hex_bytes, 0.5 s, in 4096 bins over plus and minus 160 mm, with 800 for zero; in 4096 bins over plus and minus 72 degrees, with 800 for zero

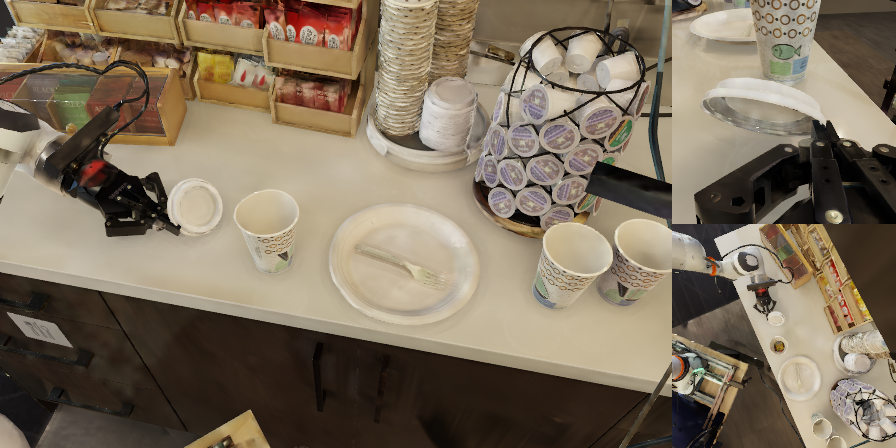R -258 659 538, 87 30 -39, -41 -1 -91, 3. Camera 691, -1 77 63, 100 1 0

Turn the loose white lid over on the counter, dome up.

7FC809804800800800FFF
